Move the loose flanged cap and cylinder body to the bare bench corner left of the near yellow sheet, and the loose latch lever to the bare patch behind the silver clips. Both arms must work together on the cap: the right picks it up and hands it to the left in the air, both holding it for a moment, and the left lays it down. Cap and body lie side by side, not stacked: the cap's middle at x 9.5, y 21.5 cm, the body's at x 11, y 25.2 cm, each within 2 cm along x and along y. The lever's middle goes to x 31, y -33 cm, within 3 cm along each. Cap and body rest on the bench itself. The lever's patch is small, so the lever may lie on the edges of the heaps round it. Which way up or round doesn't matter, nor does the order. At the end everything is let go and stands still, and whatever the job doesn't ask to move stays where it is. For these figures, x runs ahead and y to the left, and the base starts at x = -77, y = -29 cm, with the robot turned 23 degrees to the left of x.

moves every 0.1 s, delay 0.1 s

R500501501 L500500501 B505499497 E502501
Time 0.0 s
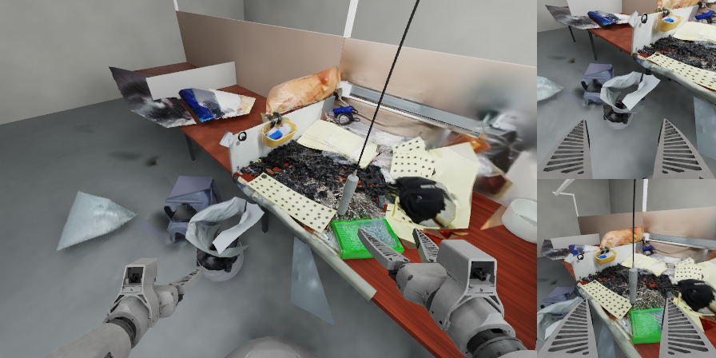C541 R573607327498536593600502501119e553558165 L440651324499567575600500502119e440578178 E500542

B510498496
B514497496
B518496495
B520495495
B521495494
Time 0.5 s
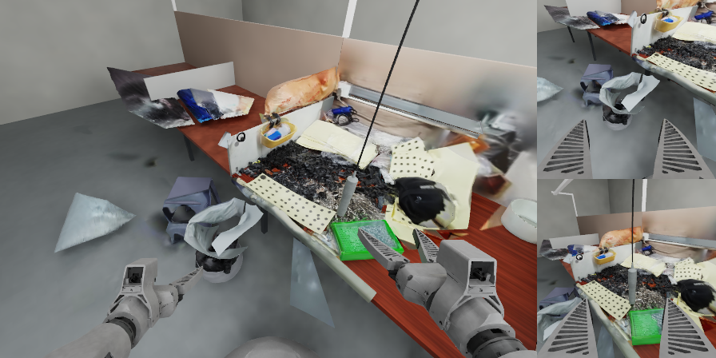C541 R573607327498536593600502501119e553558166 L441651324499567575600500501119e440578179 E500542

B522494494
B522494494
B522494494
B522494495
B521494495
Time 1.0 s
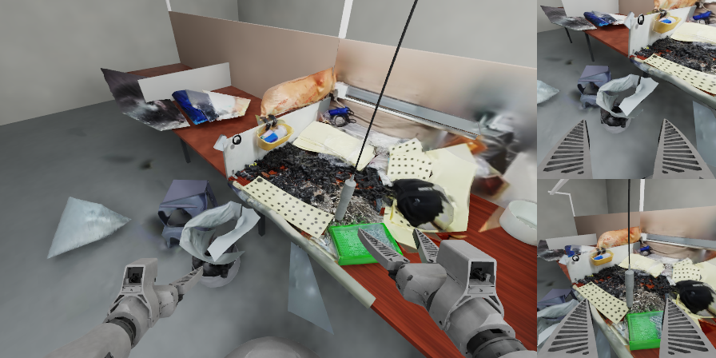C541 R570603326498536593600502502119e550554165 L437647322498567575600500502119e437574176 E500542

B521494494
B521494494
B521494494
B522494494
B522494495
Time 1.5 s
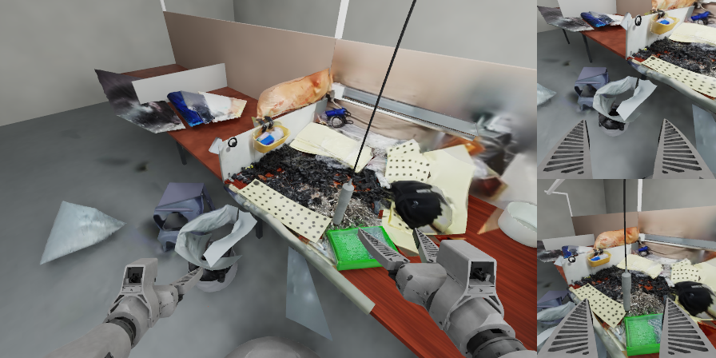C543 R572611329497536593600502502119e553562167 L439655325498567575600500503119e440582179 E500542

B522494495
B522494494
B522494494
B522494494
B521494494
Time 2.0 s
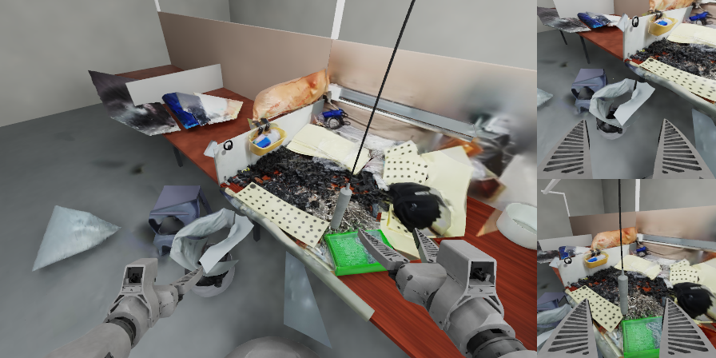C541 R565608324498536593600502501119e544558162 L432652321499567575600500501119e432579175 E500542

B521494495
B521494495
B521494495
B522494494
B522494494
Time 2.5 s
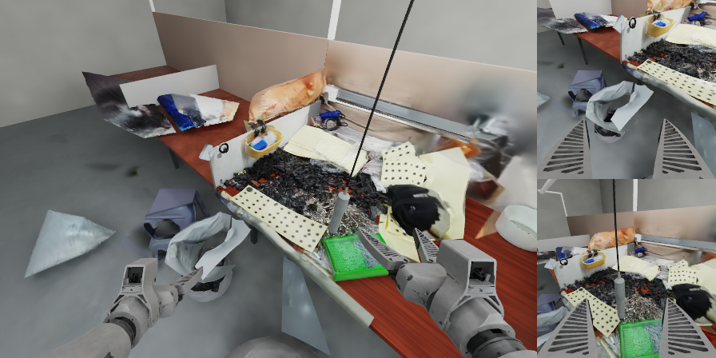C542 R573609323499536593600502501119e552560161 L440653320499567575600500501119e439580174 E500542

B522494494
B522494494
B522494495
B522494494
B522494494
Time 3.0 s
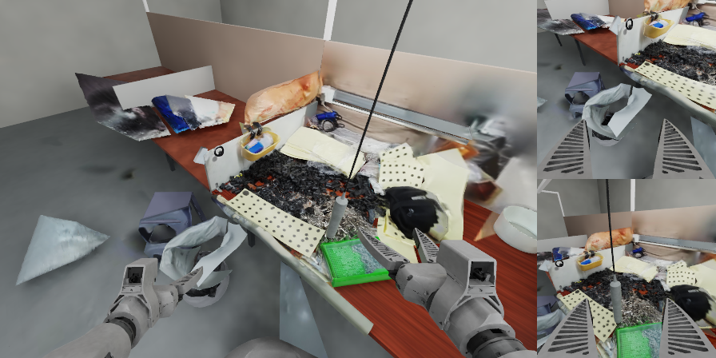C541 R572608327498536593600502502119e553559165 L440652323499567575600500502119e440579177 E500542

B521494495
B521494494
B521494494
B521494494
B522494495
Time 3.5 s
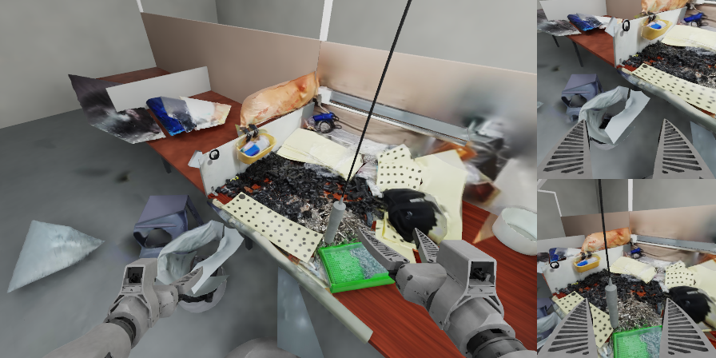C541 R570606328498536593600502501119e549557167 L437650325499567575600500501119e436577179 E500542

B522494495
B522494495
B522494494
B522494494
B522494494
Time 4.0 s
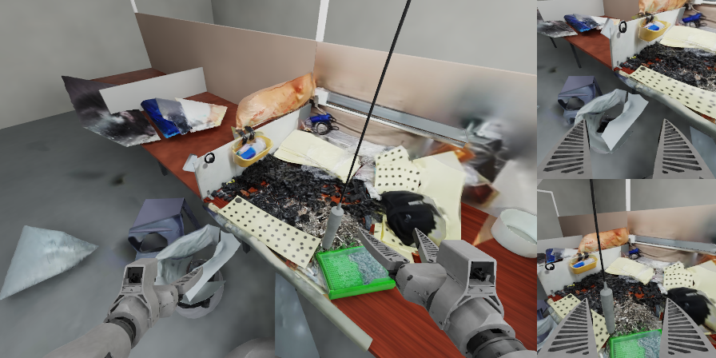C541 R567609327498536593600502501119e547559166 L434652324499567575600500502119e434580178 E500542

B522494494
B522494494
B521494495
B521494495
B521494494
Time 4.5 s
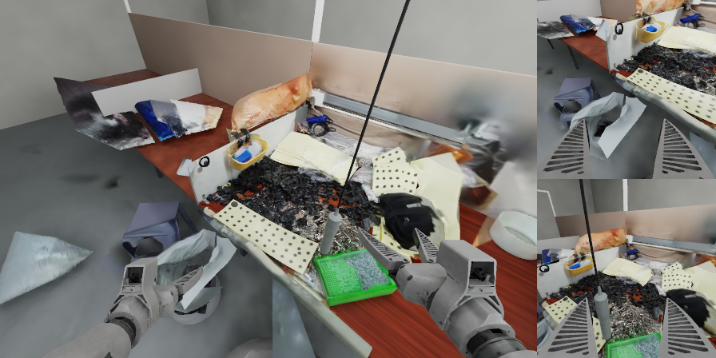C540 R572605328497536593600502503119e554556166 L439649323498567575600500503119e441576177 E500542

B522494494
B522494494
B522494495
B522494495
B522494494
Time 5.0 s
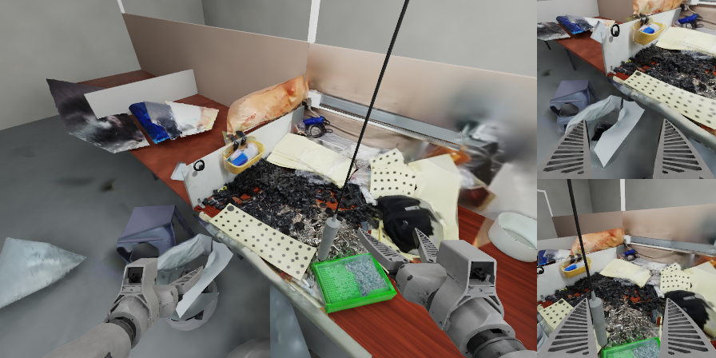C542 R572606326498536593600502501119e552557164 L439650323499567575600500502119e439577177 E500542

B522494494
B522494494
B522494494
B522494495
B521494495
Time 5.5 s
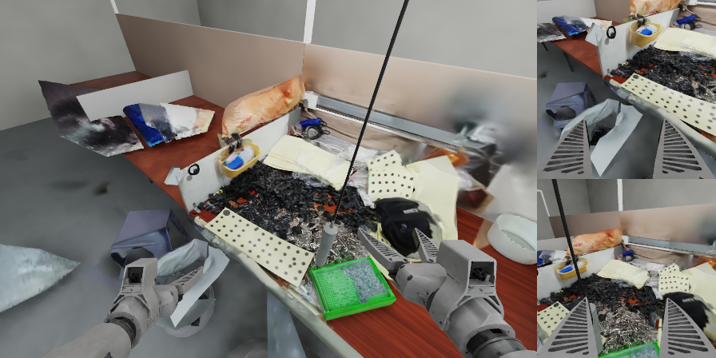C541 R571606328498536593600502501119e550556166 L438649325499567575600500501119e437577179 E500542

B521494495
B521494494
B522494494
B522494494
B522494494
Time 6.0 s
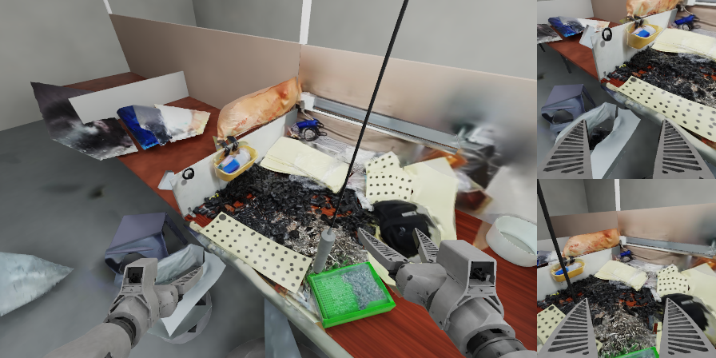C541 R570609328498536593600502501119e549559167 L437652325499567575600500501119e437580179 E500542

B522494494
B522494495
B522494495
B522494495
B522494494
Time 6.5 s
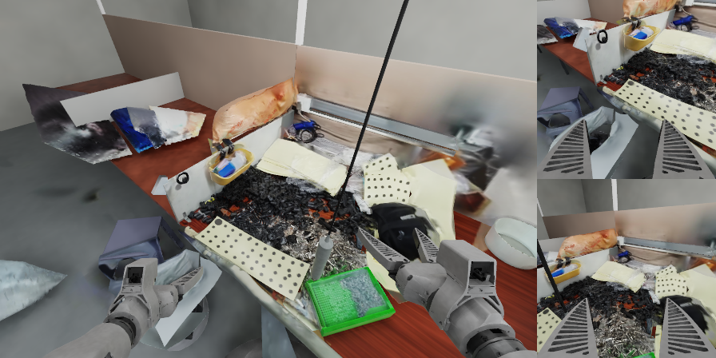C541 R569606327498536593600502501119e548556166 L436649324499567575600500501119e435577179 E500542

B522494494
B522494494
B521494494
B521494494
B521495495
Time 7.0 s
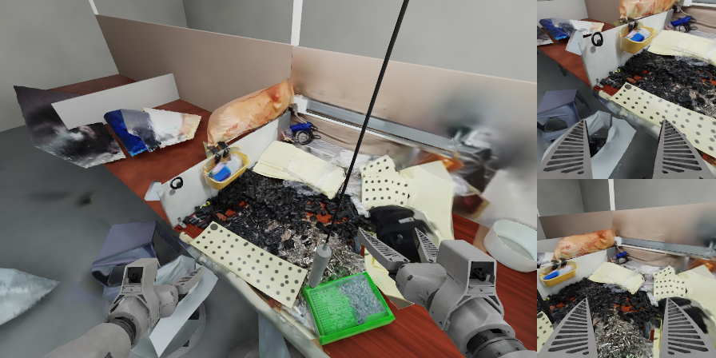C541 R570605329498536593600502501119e550555167 L437648325499567575600500502119e437576179 E500542

B522495495
B522495495
B522494494
B522494494
B522494494
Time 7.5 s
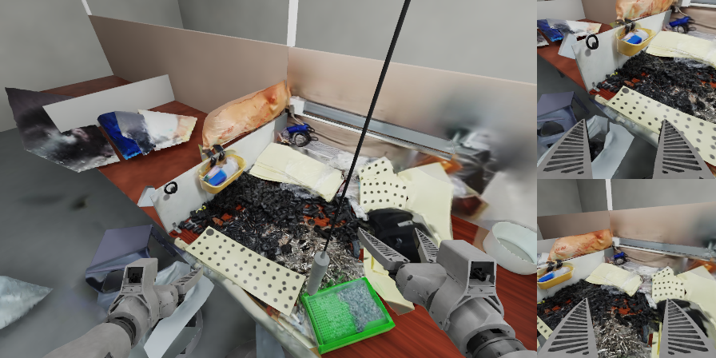C541 R572612328498536593600502501119e551563167 L439656325499567575600500501119e438583179 E500542

B522494494
B522494494
B522494494
B522494495
B522494495
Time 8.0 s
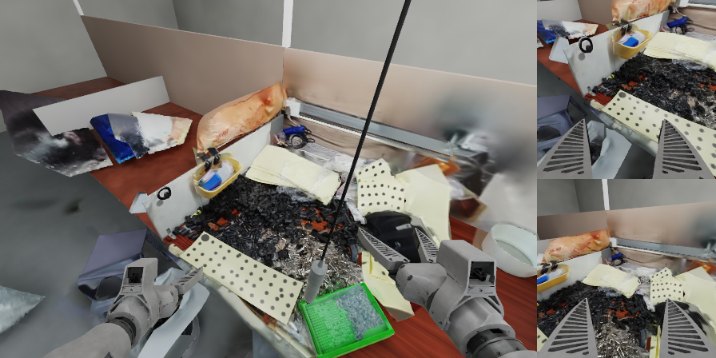C542 R570606327497536593600502502119e551557166 L437650323498567575600500503119e438577177 E500542

B522494494
B522494494
B517496496
B512497498
B507498499
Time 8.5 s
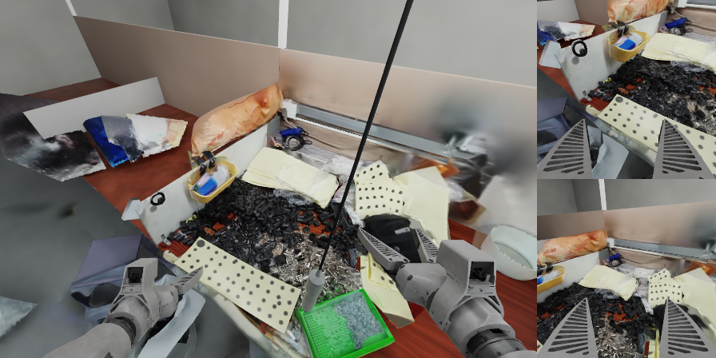C540 R567608329498536593600502501119e547559167 L434651326499567575600500502119e434579180 E500542

hold
hold
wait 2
R498507506498499500500 L501504505
R496514511496498499500 L502508510499499500500
R494522519494497498493 L503514516498497500494
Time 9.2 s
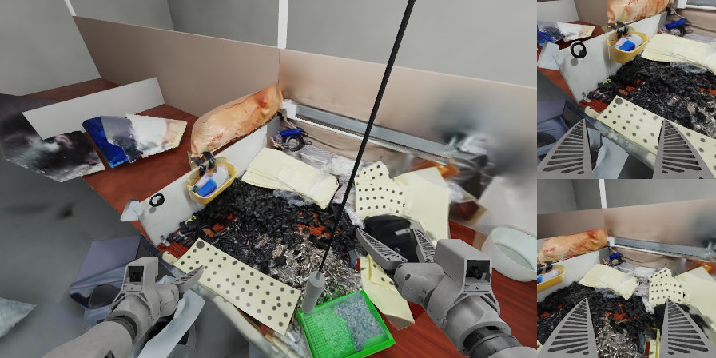C540 R566610330497538593600503502119e548562169 L434652327499566575600500502119e434581181 E500542

R494526525494496498493 L503516520498497500494
R492531530493496498490 L504519525499497500491
R490536533491495497494 L505521529499496500494
R488538536491495497489 L505521530498496500492
R489538538491495497493 L505520530498496500495
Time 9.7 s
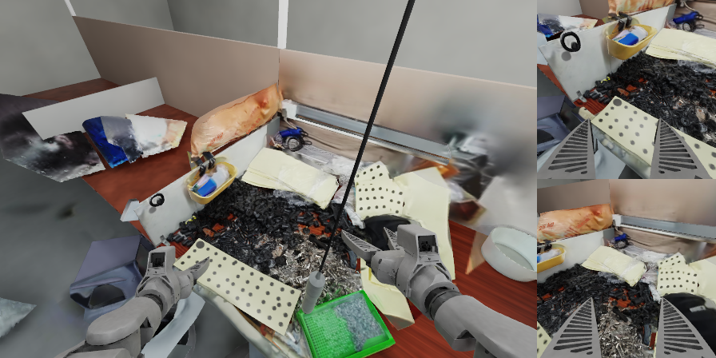C540 R562625340493550587600501508104e554583183 L436660336495568573600499507106e436591192 E500542

R490537537491495497490 L505520530498496500491
R491536537491495497494 L506521529498496500494
R490537537491494498489 L506521530498496500492
R490538538491494498493 L506521530498496500495
R489537537491495497489 L507520530498496500491
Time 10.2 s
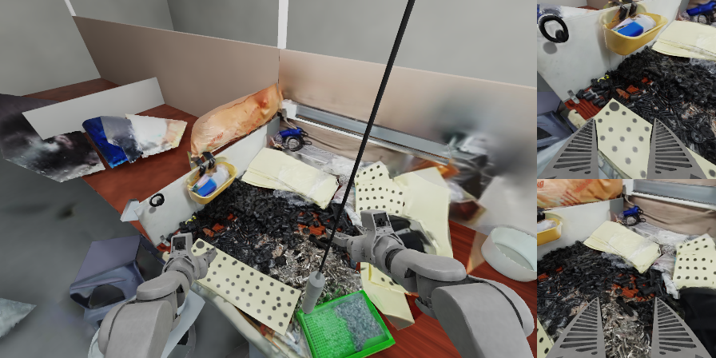C540 R556648358487565574598499518083e561603215 L439671352490571570599500514090e442602211 E500542

R489537536491495497493 L507520530498496500494
R491537536490495497489 L507519530499496499492e502509535
R491538536490495498494 L507518532500496500495e500507535
R491537537491495498490 L505518532499497500491
R491536536491495498494 L507518533499497500494
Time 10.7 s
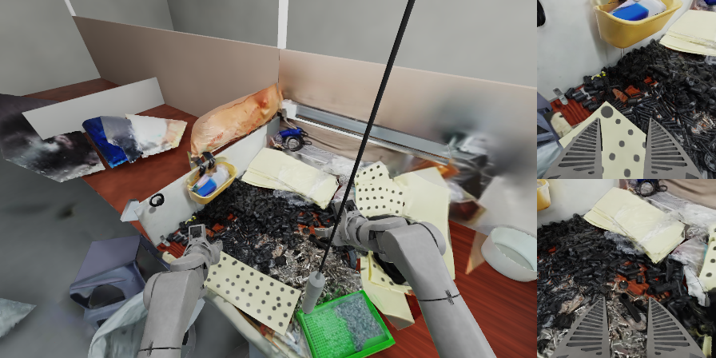C540 R550668373484577562596499526066e564608241 L442681364486573567598500521077e445606226 E500542

R491531534492496498491 L506516531499496500493
R492527532493496498495 L504514527499496500500
R493521526494497499494 L502510522500497500495e495500526
R496515522496498499500 L502508518e491500521
R496506513 L499504510
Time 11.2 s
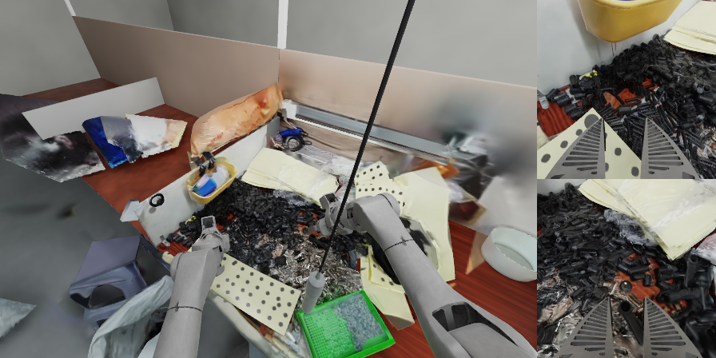C540 R546685387483586548594500533052e564604266 L445690377483575564597500526065e447608241 E500542

R497500505 L499500504
R498499501
Re504499501
hold
hold
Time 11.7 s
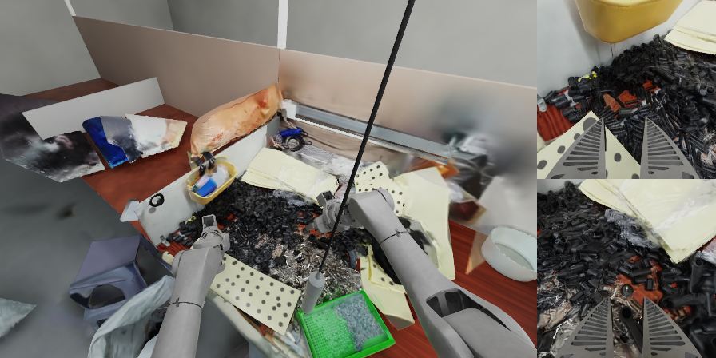C540 R544687390482587546594501534050e563602271 L445691379482575564597501526063e446608244 E500542

hold
hold
R498506504500500500494 L499505505499499500495
R495511508500499500494 L498511510499498500495
R492518513500499501486 L496516517500498500490
R490521517500500501490 L493519521500498500493e491497526
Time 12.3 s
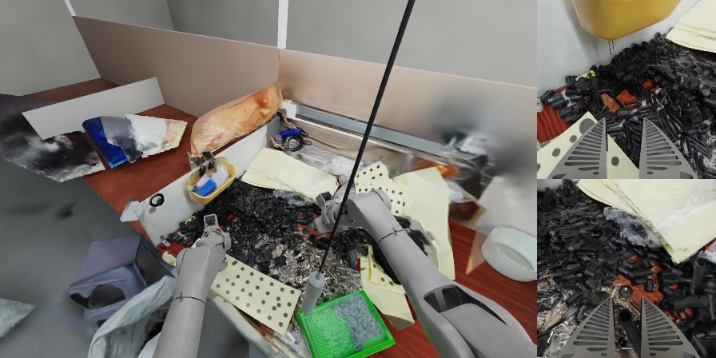C540 R544690392482587546594500535041e562601273 L445694381481575563596501527056e446607248 E500542

R490521516500500500490 L493518521500498499492e489496527
R492518516500500500495 L491515520
R495514513 L494512516
R497511510 L496510512
R497508507 L497507509
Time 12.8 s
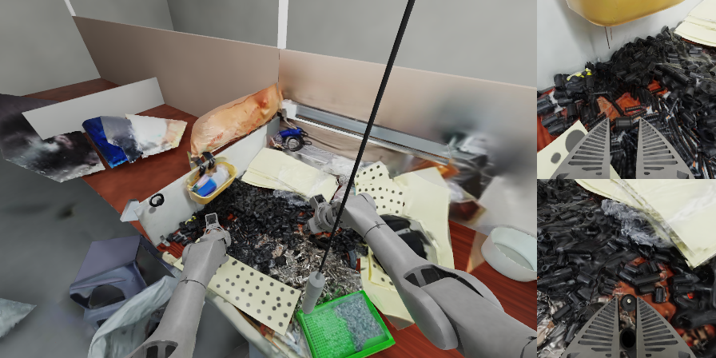C540 R540700398481587546594501535027e557598280 L442703389480575563596501529045e443606258 E500542

R498506505 L497505507
R499502503 L498503505
L499501502
R500500501500500500474 L499500501500499500473
R500500501500500500474 L499500500500499500473
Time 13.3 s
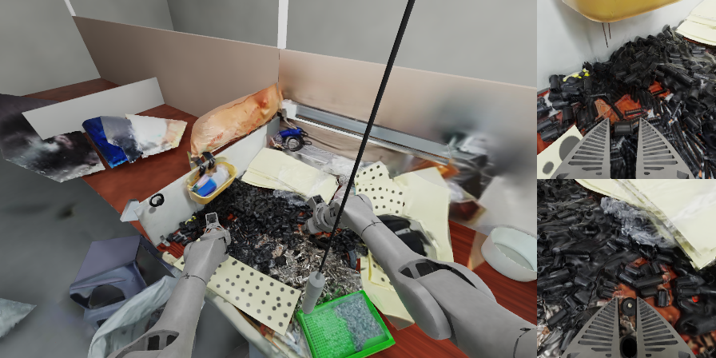C540 R540702399481587546594502535017e556596283 L442704391480575563596500529037e442605262 E500542

R500500501500500500493 L499500500500500500489
L498501500500500500490e495500501
L499500500500500500490
hold
R499493499 L501495498
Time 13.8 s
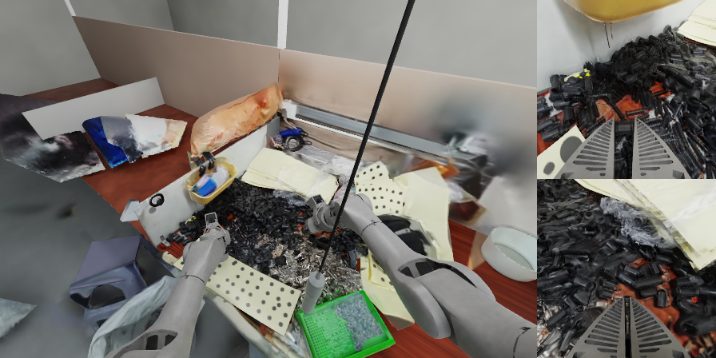C540 R540702400481587546594501535005e556596283 L441704392480575563595500530029e441605261 E500542

R499487498 L500489496
R500483495 L500485491
R501481493 L501483489
R501481493 L502485489
R501485494 L502488490
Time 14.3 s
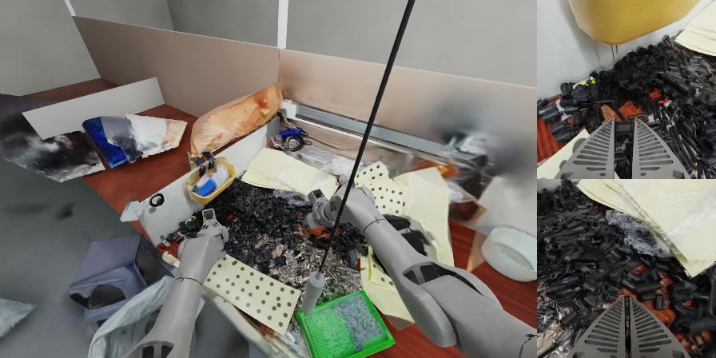C540 R538693399481586547593501536005e557597281 L440696390480574564595500530029e442606257 E500542

R502493495 L502495493
R503499497 L503501496
R503502497 L503503497
R502502498 L503502498
R502502498 L503502498
R502501498 L503502497
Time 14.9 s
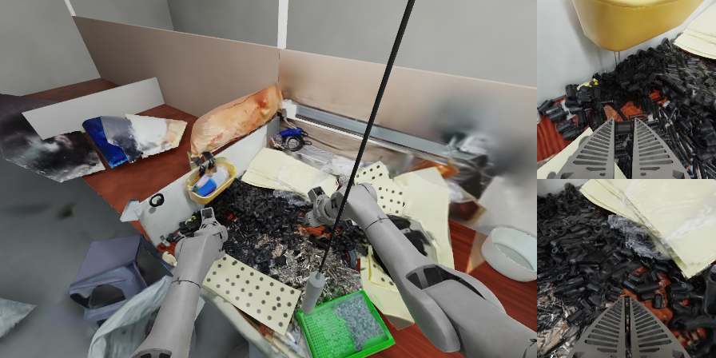C540 R538690399481587547593501536005e558598279 L440694389480575563595500530029e442607255 E500542

R502501498 L502502498
hold
hold
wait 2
R495495495500496500496 L488498495
R489489491500493500496 L476495491500502500490
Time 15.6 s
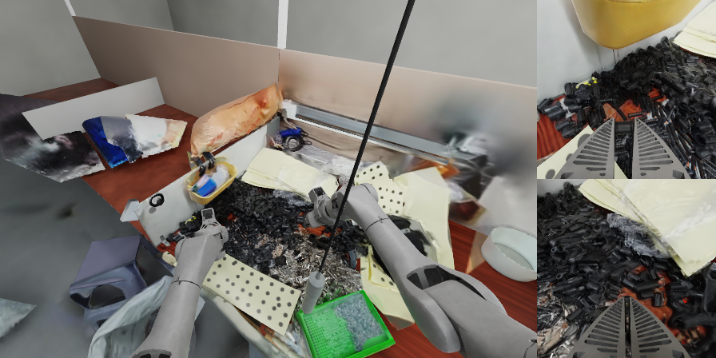C540 R538690398481587546593502536005e559598279 L440694388480575563595500530029e440606254 E500542

R481482485500488499496 L461492486500503500490
R477478481500486499496 L452491482500504500490
R475477478501483499496 L446496482500504501490
R472479476500481500496 L444501483500504501490
R473485476500481500496 L444507487500504501490
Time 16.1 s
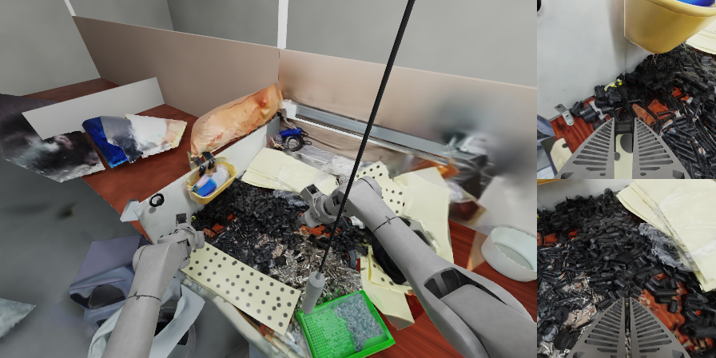C540 R527681389471587540582501557005e567599276 L420691381484575564597500524029e428605246 E500542

R475487480501482499496 L444512491501504501490
R473489481501482499496 L451516496501503500490
R472489481501482500496 L457518499501503500490
R472489481502482500496 L473516504
R472490481502481500496 L483514507
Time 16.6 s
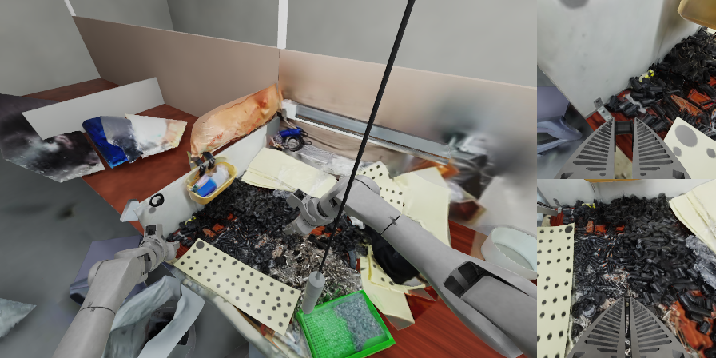C540 R514677377461587530563502578005e576598277 L400699376488576564598500518029e414601243 E500542

R474490482501482499496 L493510507
R477490486502484499496 L498506506
R481491491502487500496 L500500505
R485493493502489500496 L500498505
R493496498501494499496 L501497504501500501514
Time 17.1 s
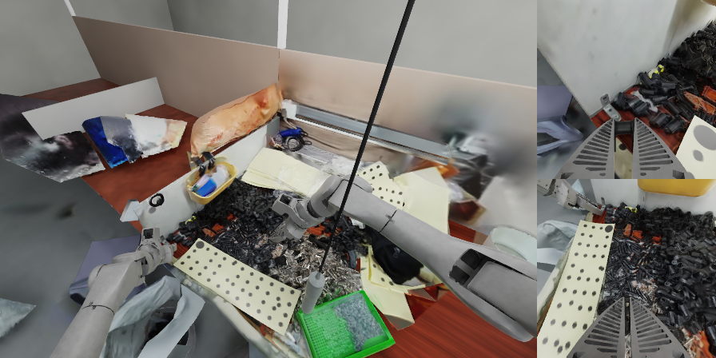C540 R499673366453587517537502593005e581594280 L395705377488575565598500519029e413600247 E500542

R498498501 L501497504501500501513
R500499502 L500497504501500500510
L499497503
L499498503
L500498502
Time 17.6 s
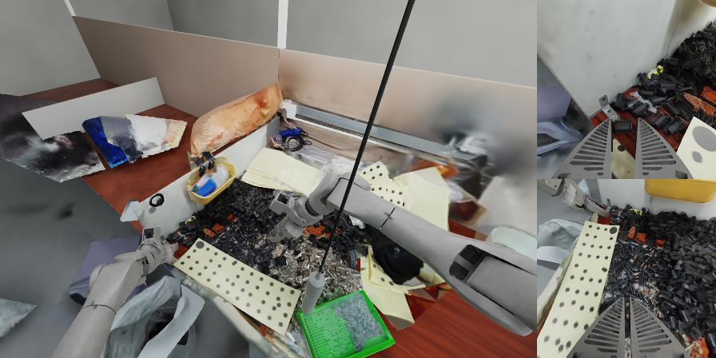C540 R498672366453587516534501594005e581593282 L395705377488575565598500519040e413600247 E500542

L501492498
L503486494
L508482484500501500500
L514478479500502500500
L525478476501504500506
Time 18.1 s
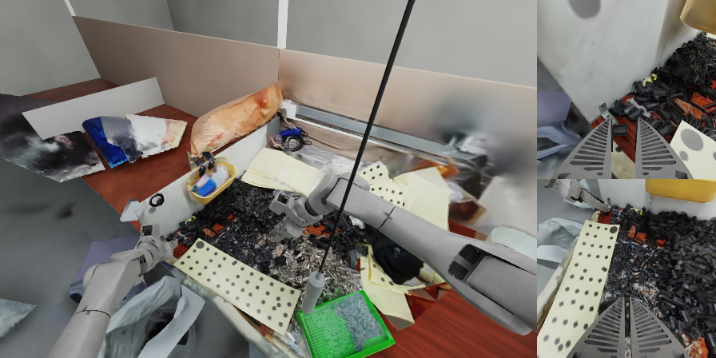C540 R498672366453587516533501594005e581593282 L398697376488573567599500517040e413600241 E500542

L533480475502506500506
L541481474503508500507
L546481473504509500505
L546481474504509500507
L545481476504509500505
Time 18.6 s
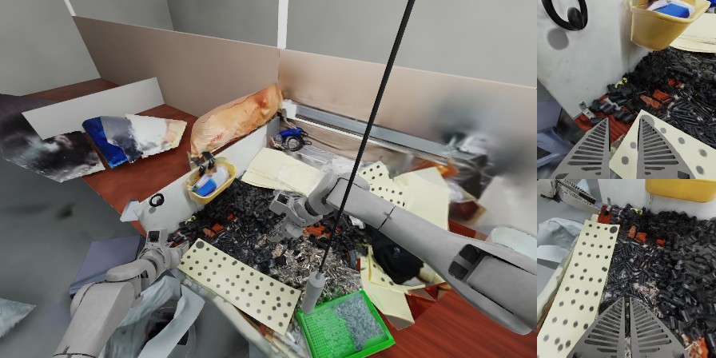C540 R498672366453587516533501594005e581593282 L416684366496568573600500505049e414599224 E500542

L547484481504510500505
L548487484505510499500
L551491489504511499500e503497487
L554495493504512499500
L555496496504512498500
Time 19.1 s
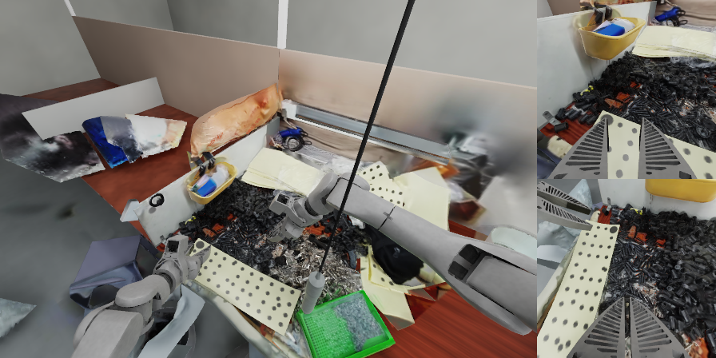C540 R498672366453587516533501594005e581593282 L440677359510562577599500487054e415596214 E500542

L552497496504511498500
L552498496503511499500
L554497497504512499500
L553495499504512499500
L551496499504511499500
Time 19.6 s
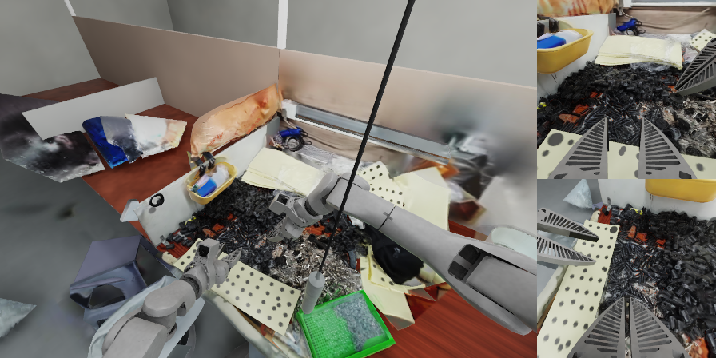C540 R498672366453587516533501594005e581593282 L468675357528557577594499466054e415597216 E500542

L551495499504511499500
L552496499504511499500
L542496500503509499500
L532497500503507499500
L516498501502504499500
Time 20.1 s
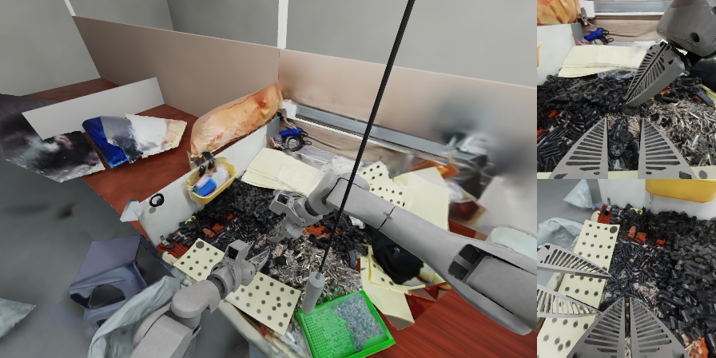C540 R498672366453587516533501594005e581593282 L492674356543551574587500450054e417599222 E500542

L505499500
hold
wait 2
L503502507
L506504513
L508505516500500500493
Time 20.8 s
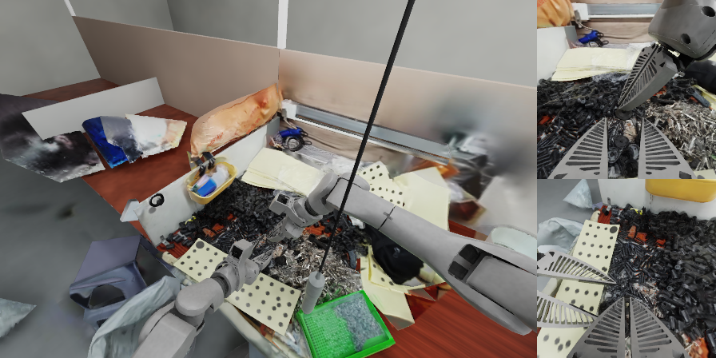C540 R498672366453587516533501594005e581593282 L495674358545550574585500448054e417600225 E500542

L508505516500500500493
L507505514
L506505511
L505504508
L504503506
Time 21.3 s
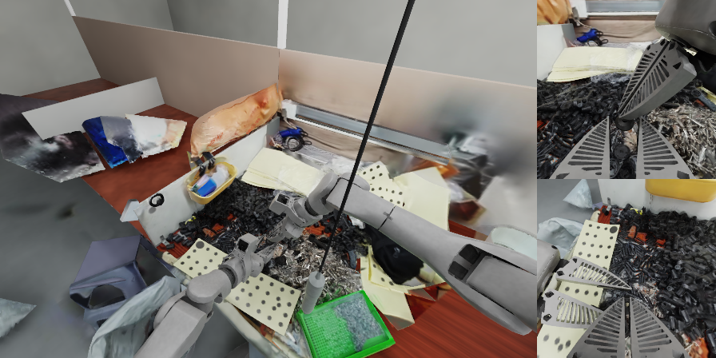C540 R498672366453587516533501594005e581593282 L498676364545550574585500448046e420602231 E500542

L503502504
L502501503
L501500502
hold
hold
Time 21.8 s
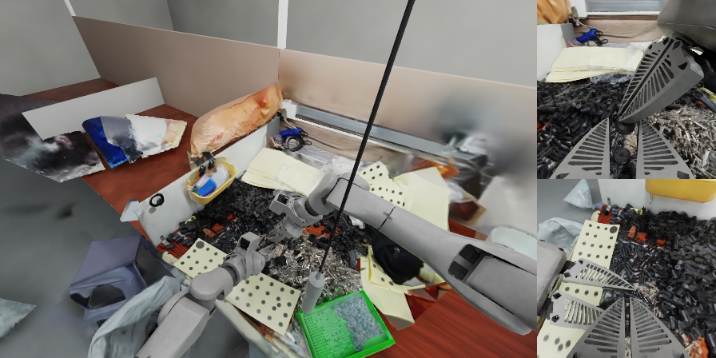C540 R498672366453587516533501594005e581593282 L499677366545550574585500448046e421603233 E500542

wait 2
L500501500500500501477
L500500500500500501477
L500500500499500500491
L500500500499500500493
L500500500500500500493
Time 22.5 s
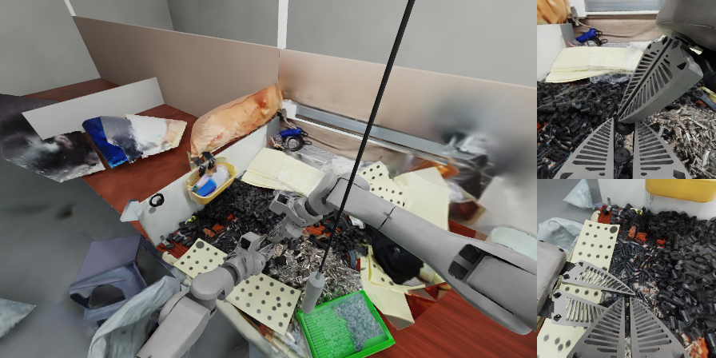C540 R498672366453587516533501594005e581593282 L499677366545551574585501448032e421603233 E500542

L500501500500500500493
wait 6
R500500500500500500514
R500500500500500500510
R500500500500500500508
hold
